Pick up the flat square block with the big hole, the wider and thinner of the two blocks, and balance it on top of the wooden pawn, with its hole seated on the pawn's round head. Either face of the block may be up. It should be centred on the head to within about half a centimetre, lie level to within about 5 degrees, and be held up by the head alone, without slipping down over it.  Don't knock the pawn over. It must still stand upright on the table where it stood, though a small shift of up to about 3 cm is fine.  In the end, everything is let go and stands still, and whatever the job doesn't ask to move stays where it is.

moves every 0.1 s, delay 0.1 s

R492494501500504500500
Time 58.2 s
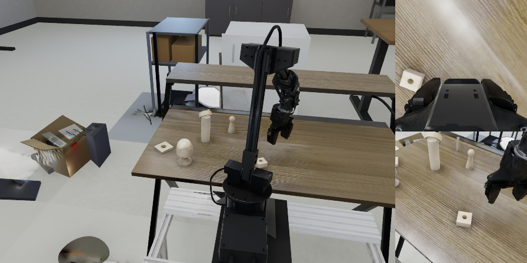C531 R560627446492600504423497436051

R484489499499508500500
R471481500499513500500
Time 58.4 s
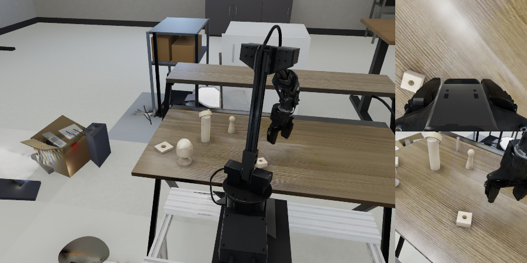C531 R559625448493600506418498442051

R460477501498516500500
R459480500497513500500
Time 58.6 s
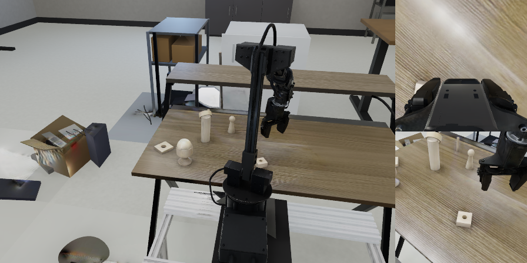C531 R552620449494600507411498454051

R462483499498510500500
R464485498498509500500
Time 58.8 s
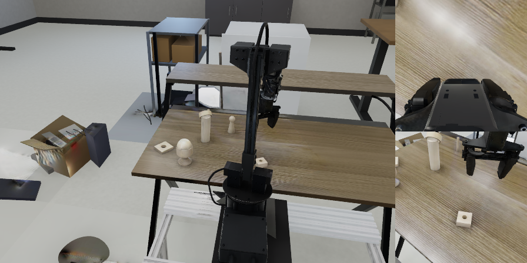C531 R545616450494600508407497463051

R474489498498505500500
R474490498498506499500
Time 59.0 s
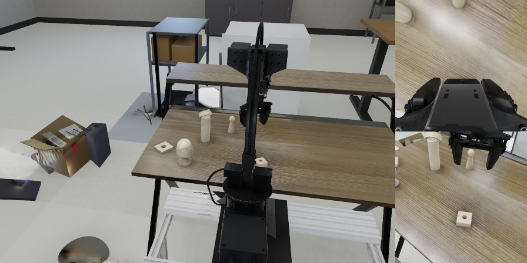C531 R538613450493599508406496467051

R469489499498510499500
R463486499498509500500
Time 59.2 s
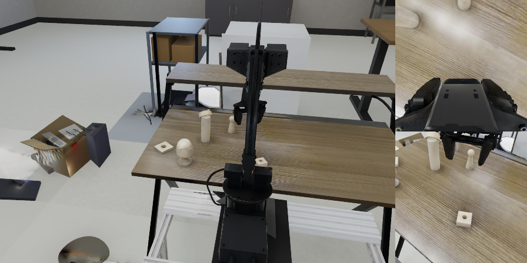C531 R533612449494600506403496476051

R474490499498505500500
R474491499499505499500
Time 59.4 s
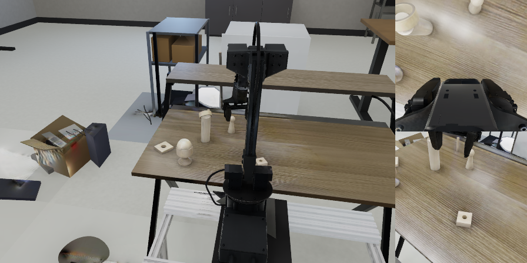C531 R527609450493600506402495480051

R469491500498509499500
R463488500498509499500
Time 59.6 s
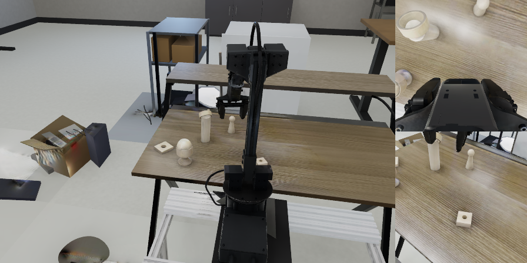C531 R521608450494600506401495489051

R475493499498505499500
R474495499498505499500
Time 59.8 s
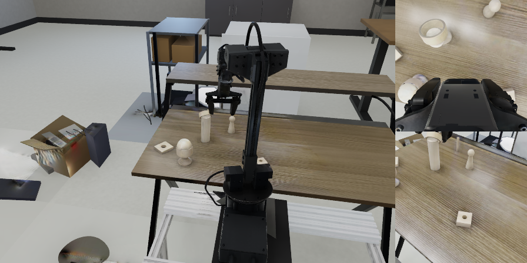C531 R515605451494600507400495493051

R469495499498510499500
R461494499498509499500
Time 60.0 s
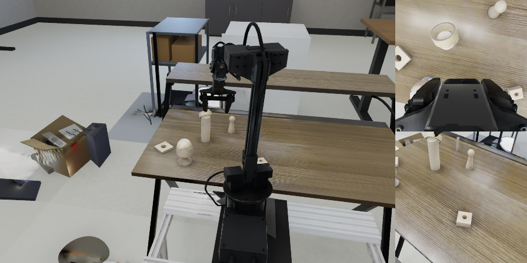C531 R510603451494599508400494503051

R473499498497506498500
R474503499497506498500
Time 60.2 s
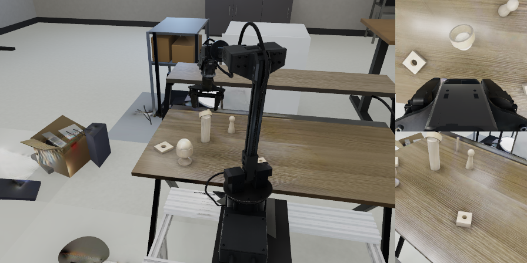C531 R503602452494600508401494508051

R469505500497510498500
R463505500497509499500
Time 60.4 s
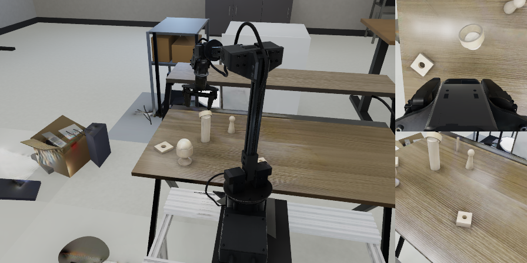C531 R498602452495600508402493517051

R474505498497505498500
R476511498497506498500
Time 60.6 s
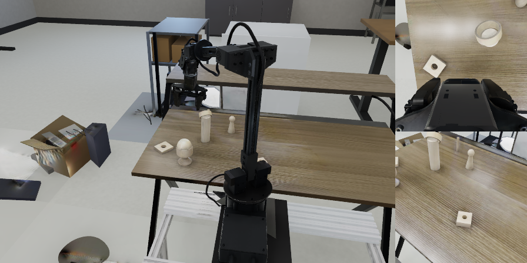C531 R491602453494600507403493521051

R472517499497510498500
R467521499497510498500
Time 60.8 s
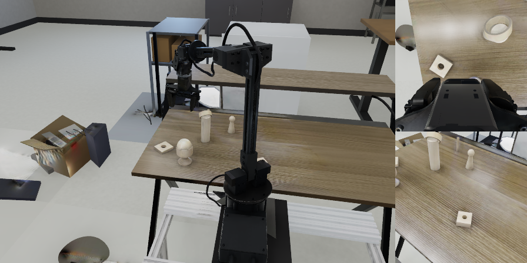C531 R486604452495600505405494530051

R477516499498506498500
R484522499498506498500
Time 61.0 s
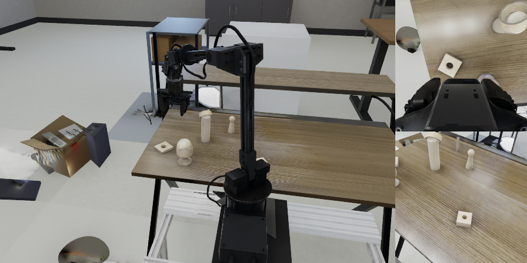C531 R481607452496600504406495534051

R486530500499510498500
R485537499498511497500
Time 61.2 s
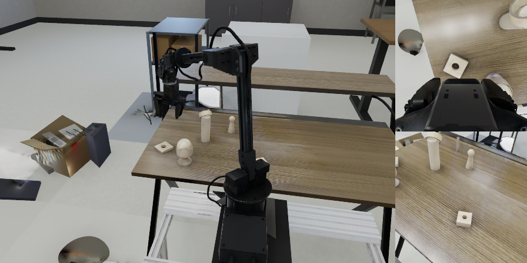C531 R478612454495600506410493542051

R490528497498507498500
R496525496497507498500
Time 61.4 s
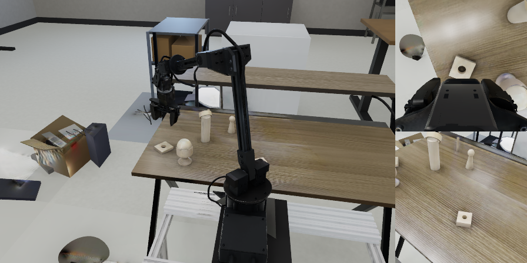C531 R475617454496600506412494547051

R499524498498510498500
R500526497497510498500
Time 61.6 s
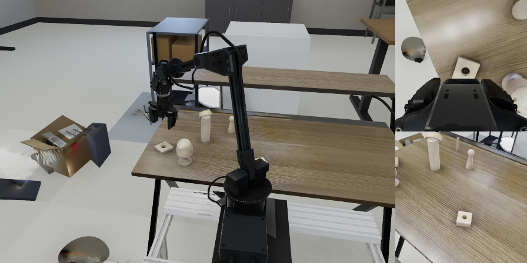C531 R474619455496600506415493552051

R500521496497507498500
R501516496498509498500
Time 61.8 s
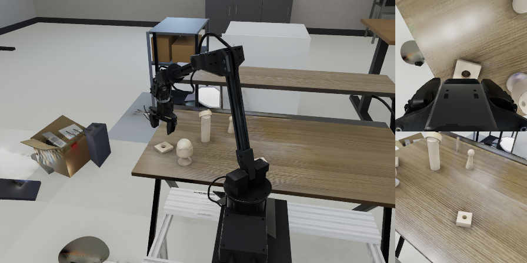C531 R474624455497600505419494558051

R501514496498510498500
R501514496498509498500
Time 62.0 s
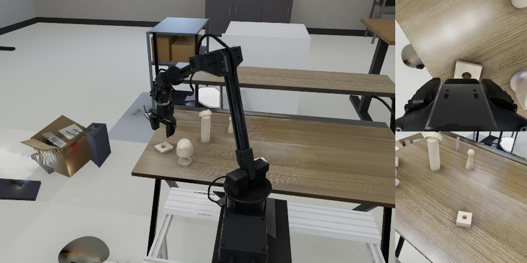C531 R474626455497600505424494564051

R501513496498508498500
R502510495498505498500
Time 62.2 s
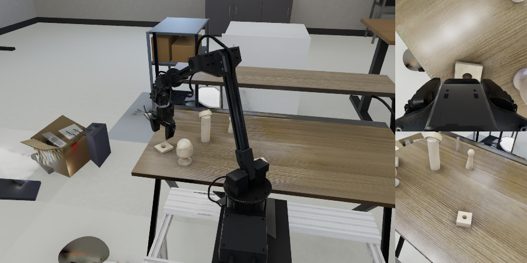C531 R474627455497600505427494568051

R502509496498505498500
R502511497498508498500
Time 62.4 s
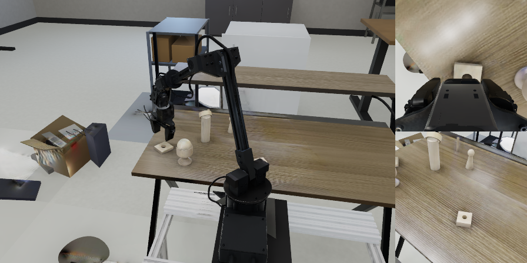C531 R474628455497600505429495571051

R502511496498505498500
R502509496
